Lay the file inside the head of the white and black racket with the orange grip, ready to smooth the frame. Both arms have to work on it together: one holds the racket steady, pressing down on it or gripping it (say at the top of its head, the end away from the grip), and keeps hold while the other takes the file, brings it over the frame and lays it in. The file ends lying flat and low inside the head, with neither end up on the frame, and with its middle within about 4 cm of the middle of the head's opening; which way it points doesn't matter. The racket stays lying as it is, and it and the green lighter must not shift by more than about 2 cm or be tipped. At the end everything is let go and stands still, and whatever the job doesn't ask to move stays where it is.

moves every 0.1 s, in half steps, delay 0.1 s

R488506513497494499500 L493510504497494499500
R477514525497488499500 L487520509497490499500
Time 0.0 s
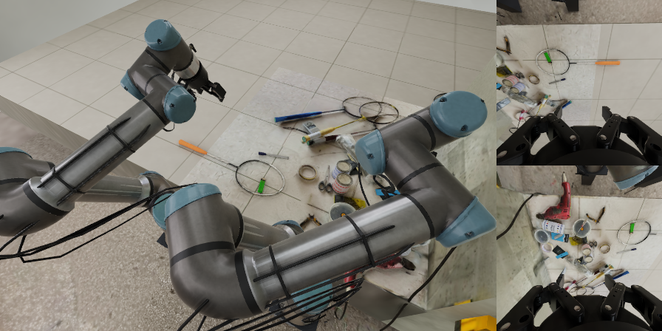C552 R604632362520588542411499546087 L471632435525587542414501551087

R450530552494476496494 L473542518492478497500
R429544576491464496494 L462562528489468496500
R403560600487450493488 L451584536485458496492
R385572618484442490488 L440600541482450496492
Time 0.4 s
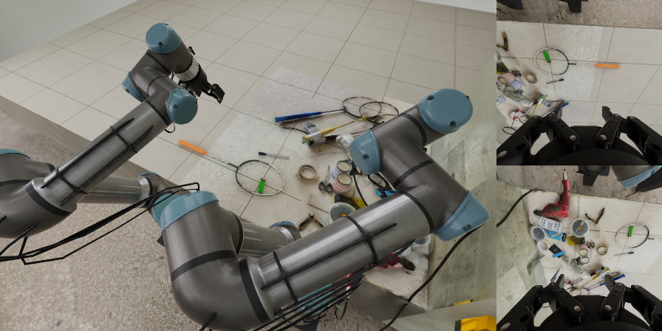C552 R598636368517589542407501536084 L467637437522588541409503542087

R373580631481434489486 L435610544479444495488
R367586636481430489489 L431616546479440495488
R362588641479428490486 L429620547479438493492
R361590641479426490489 L429622547479436493492
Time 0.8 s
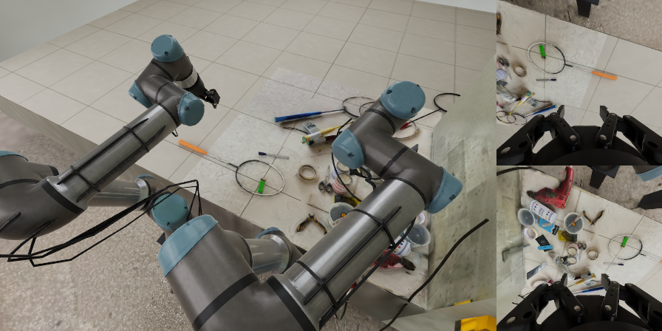C552 R583645384510592538401507509073 L459650442515591538402507520075

R361592641479424488486 L431624546477434494492
R361592641479422488489 L431626546477434494492
R362594641479422488486 L434628542477432494492
R362598641479420488489 L434628542477432494492
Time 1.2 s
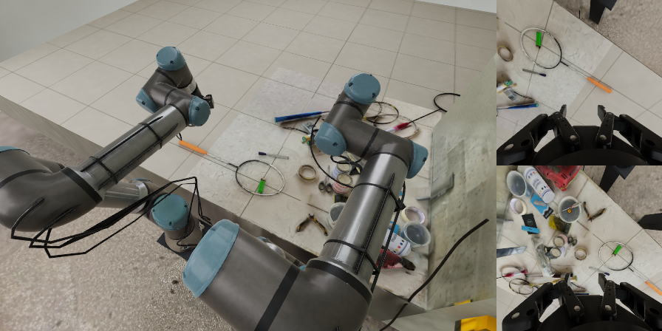C552 R567656401502595532403510477061 L451665448507594532401511492068

R363600638479420488487 L437630540477432494492
R365604637479420488489 L438632538477432494492
R367608636480420487486 L444634535477432494492
R369612635480420487489 L447636533477432494492
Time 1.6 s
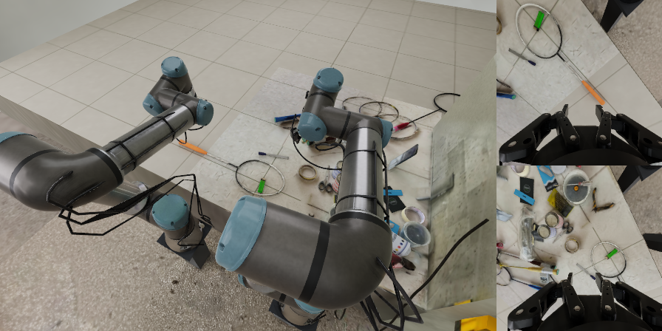C552 R551668418498597523417511446051 L444681453502597524408511463060

R371618632480422487491 L453638530477432494495
R374624628479422488493 L455640527477434494500
R380634623479426490500 L462642523477436494500
R386644615481428489500 L467644519479438493500
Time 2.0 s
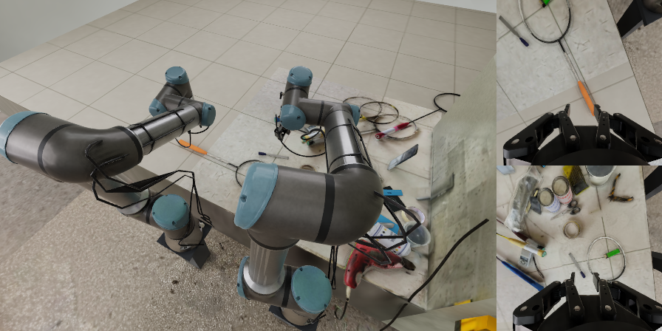C552 R536682433497599513439509421042 L438697456499599514422508439055

R399660602482432491500 L474646515479442495500
R411672590484436490500 L479648511481444494500
R431674568485444492500 L486640507484452495500
R451674549487452493500 L491630504485458496500
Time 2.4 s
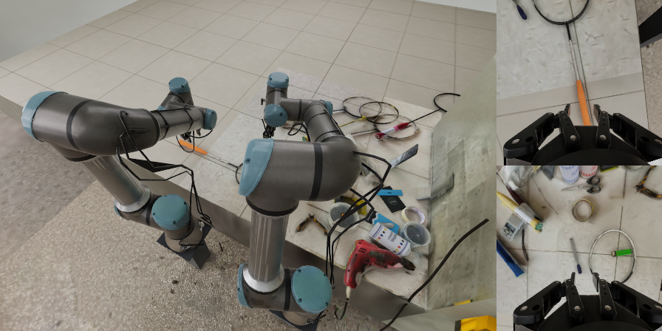C552 R525702445498600505463504407041 L435714458499600506439504421055

R469652531490462494500 L494610501489468496500
R480630519494472496500 L496592500492476497500
R489598510495480498500 L497568499495484498500
R494572505497486499500 L500550500496488500500
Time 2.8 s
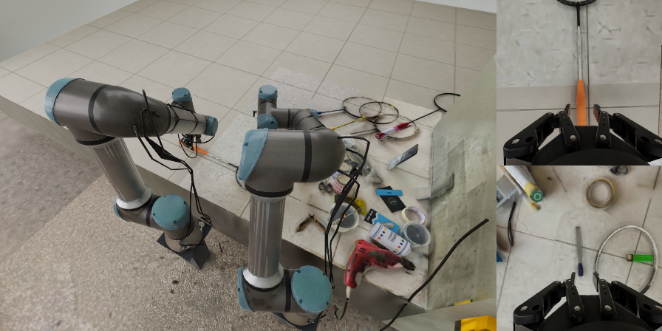C552 R521717449499600501476501403041 L434726458500600501449501414055

R496548500497492499500 L500532500497494499500
R497528499 L500520500
R499516498 L500510500
R499508498 L500506500
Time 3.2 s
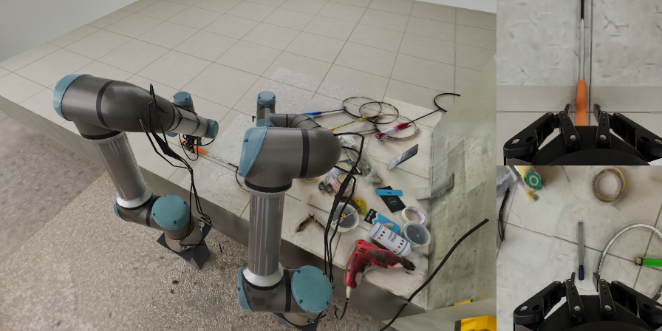C552 R521724449500600500480500402041 L434731458500600500451500413055

R500506500
hold
hold
hold
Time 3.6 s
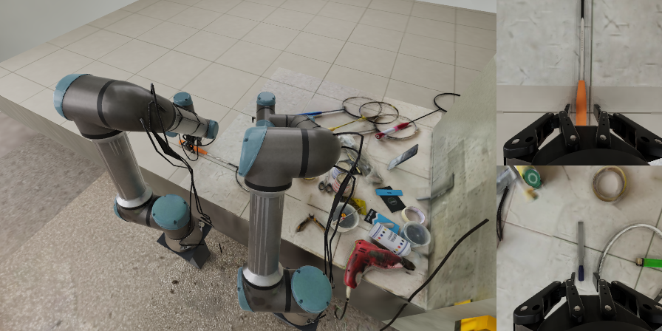C552 R521725449500600500481500402041 L434731458500600500452500413055

hold
hold
hold
R501508502 L504500500500500500460
R501516506500498500500 L507500501500500500460
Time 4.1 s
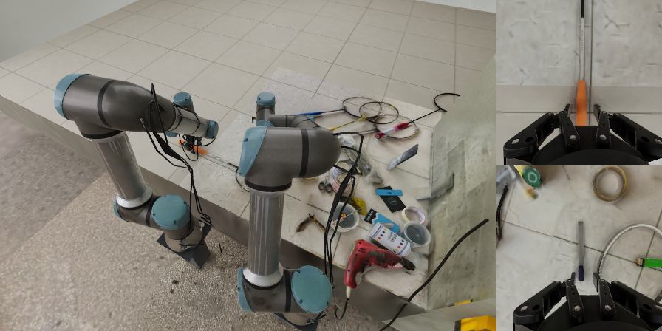C552 R521725449500600500481500402041 L434731458500600500452500412055

R502526508 L507500501500500500460
R502532508500496500500 L506500499
R502532508 L504500500500500500460
R503530505 L503500501500500500475
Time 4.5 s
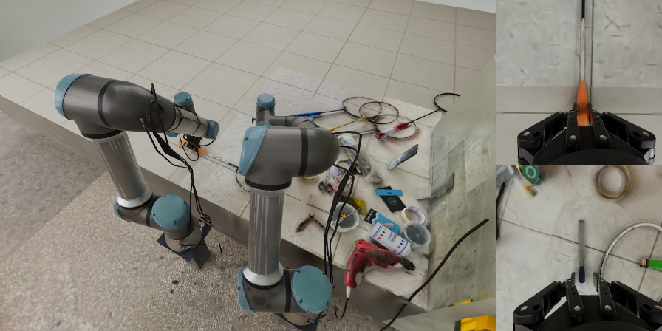C552 R521728450500600500482500402041 L435731458500600500452500412024

R502526504 L502500499500500500476
R503522501 L502498499500500500476
R502518499 L500498500
R502514499
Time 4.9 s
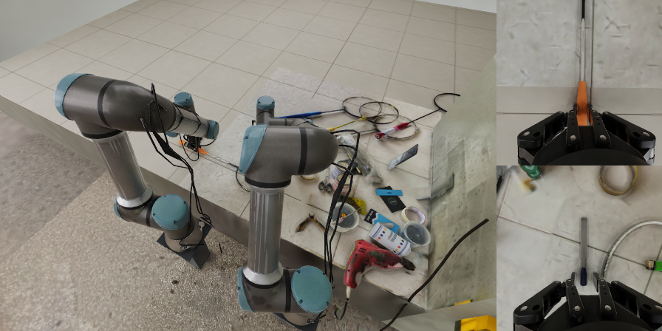C552 R521731450500600500483500401041 L435731458500600500452500412024

R502508499500500500460
R502504499500500500460
R502502499500500500460
hold
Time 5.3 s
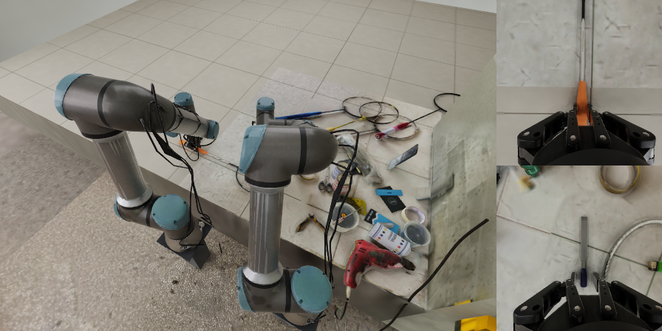C552 R521732450500600500483500401037 L435731458500600500452500412024

R502500499500500500466
R502500499500500500481
R502488499500500500484
R502476499500500500484
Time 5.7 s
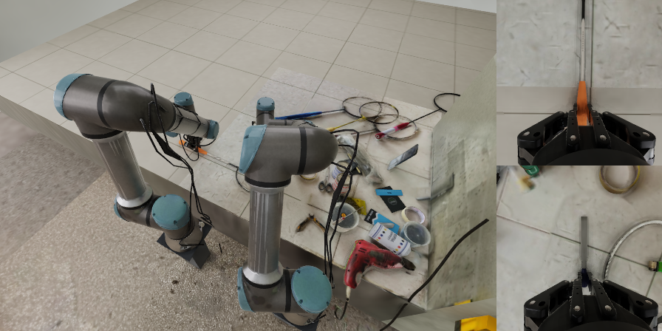C552 R521732450500600500483500401015 L435731458500600500452500412024

R502456499500500500484
R500438500
R499434503
R499436503
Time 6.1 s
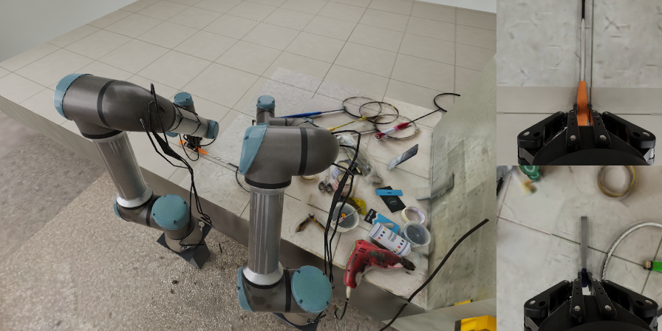C552 R521729450500600500483500401015 L435731458500600500452500412024

R499448503
R499460503
R499472503
R499482503
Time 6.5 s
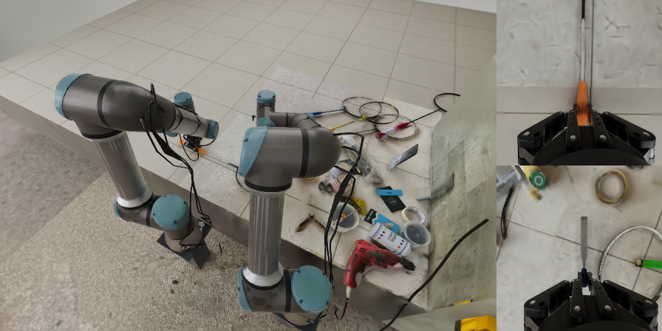C552 R521723450500600500483500401015 L435731458500600500452500412024

R499488503
R499490503
R499492503
R501494502
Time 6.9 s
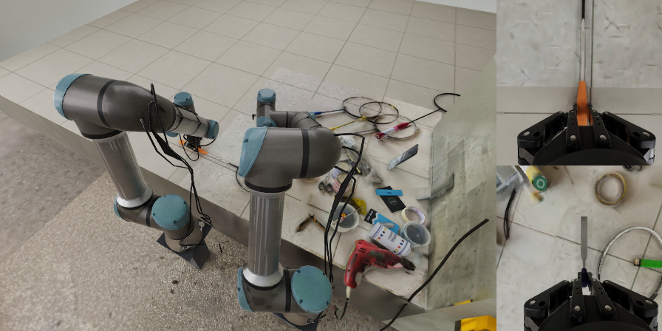C552 R521721450500600500483500401015 L435731458500600500452500412024

hold
hold
hold
hold
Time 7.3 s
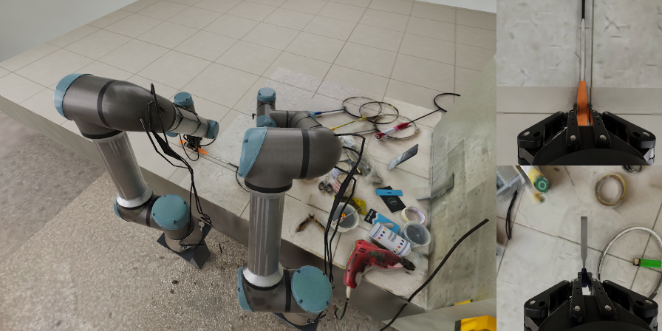C552 R521721450500600500483500401015 L435731458500600500452500412024

hold
R493500490
R486496480
R471490456
R455486437
R442486415
R430486401
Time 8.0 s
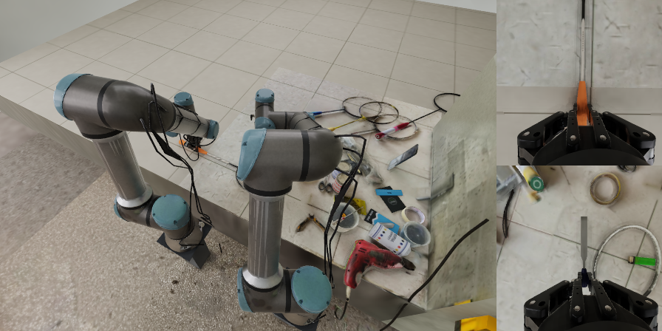C552 R518720446500600500483500401015 L435731458500600500452500412024

R425496390
R419504384
R426522392
R432536400
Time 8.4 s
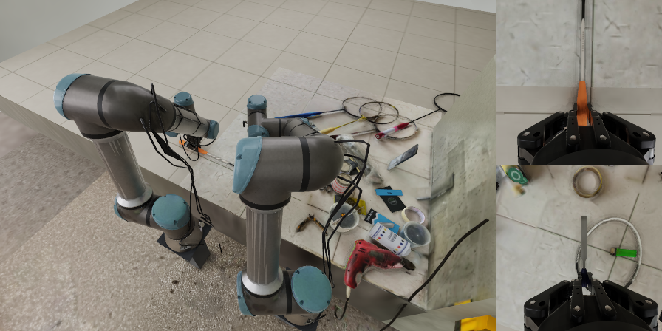C552 R510719434500600500483500401015 L435731458500600500452500412024

R449548425
R463556445
R479556466
R487554479
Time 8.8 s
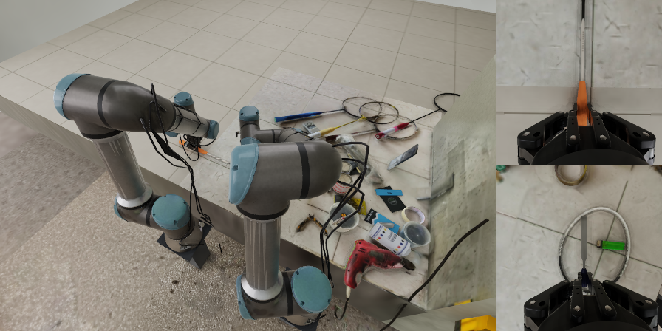C552 R503723424500600500483500401015 L435731458500600500452500412024

R492550488
R496542493
R497534495
R498526496
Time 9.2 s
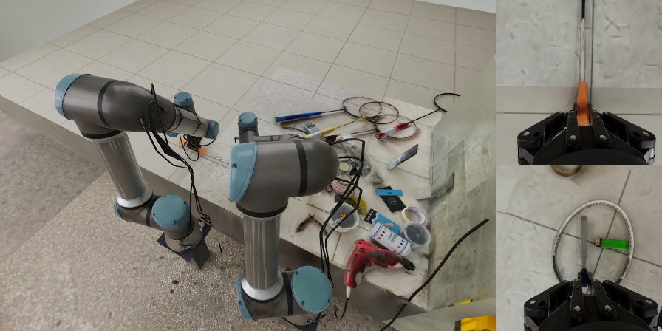C552 R502729423500600501483501401015 L435731458500600500452500412024

R498518496
R498512496
R498508496
R498506496
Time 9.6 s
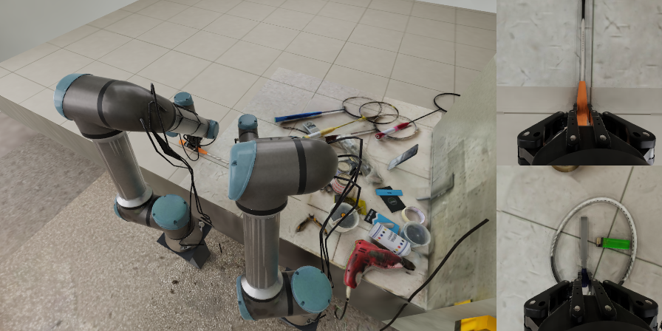C552 R502731423500600501483500401015 L435731458500600500452500412024

R498504496
R499504498
hold
hold
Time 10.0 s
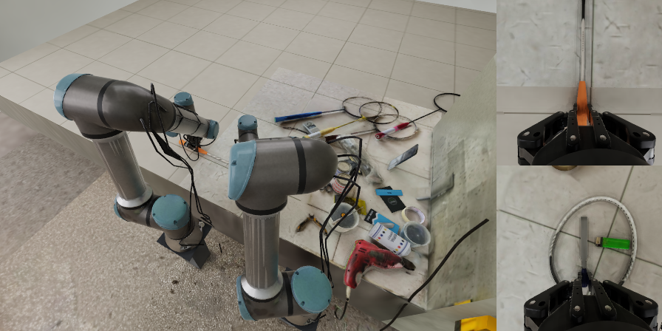C552 R502731422500600500483500401015 L435731458500600500452500412024

hold
hold
hold
R500498500500500500519
R500498500500500500519
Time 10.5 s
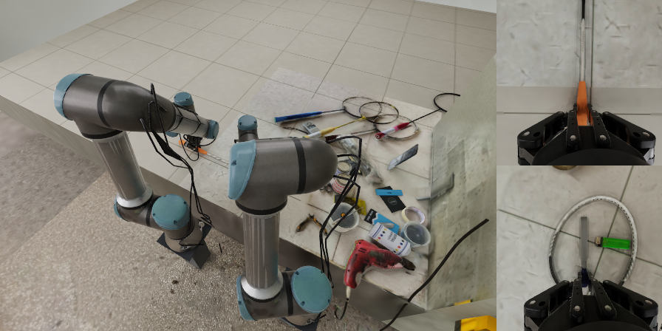C552 R502732422500600500483500401015 L435731458500600500452500412024

R500496500500500500519
R500496500500500500519
R500490500500500500517 L500502500500500500531
R501482502 L500502500500500500532
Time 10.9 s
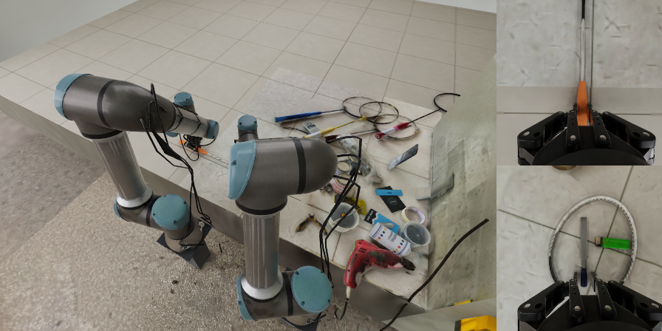C552 R502732422500600500483500401033 L435731458500600500452500412024

R499460503 L500500500500500500532
R499442503 L500500500500500500531
R499416503 L500488500500500500523
R501394502 L500476500500500500507
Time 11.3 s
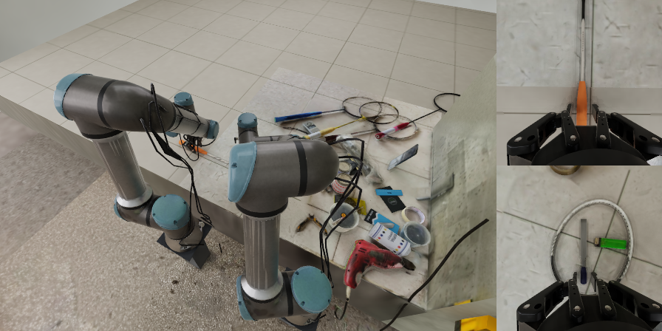C552 R502727422500600500483500401033 L435731458500600500452500412056

R500382500 L500442500
R500374500 L501412502
R500382500 L501394502
R500392500 L501386502
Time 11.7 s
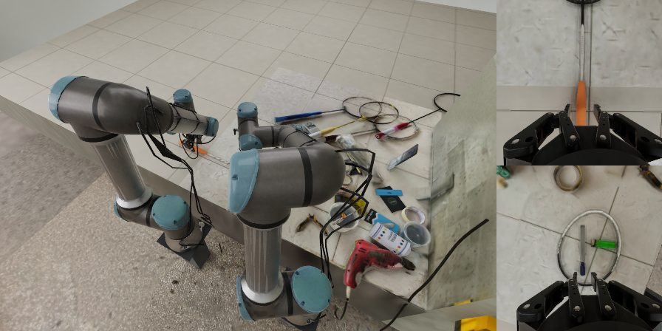C552 R502713422500600500483500401033 L435724458500600500452500412055

R500416500 L500402500
R500436500 L500422500
R500458500 L500448500
R500476500 L500468500
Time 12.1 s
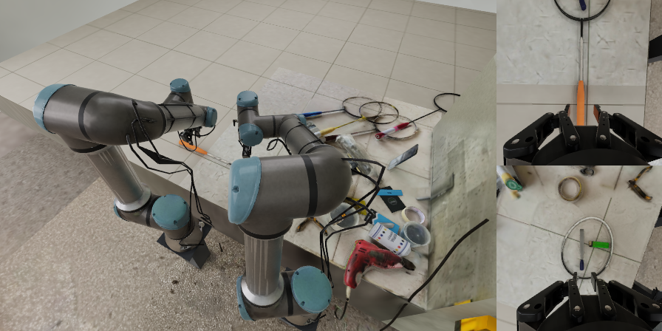C552 R502704422500600500483500401033 L435714458500600500452500412055

R499486503 L501482502
R499492503 L501490502
R499496503 L501494502
hold
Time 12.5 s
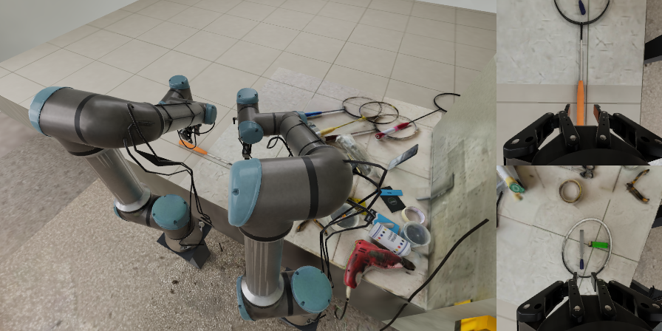C552 R502702422500600500483500401033 L435711458500600500452500412055

hold
hold
hold
hold
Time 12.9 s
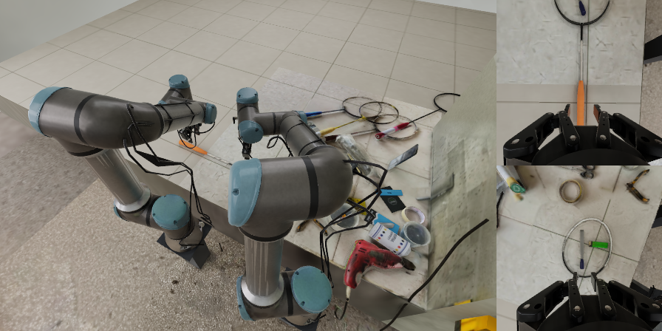C552 R502701422500600500483500401033 L435711458500600500452500412055

hold
hold
hold
hold
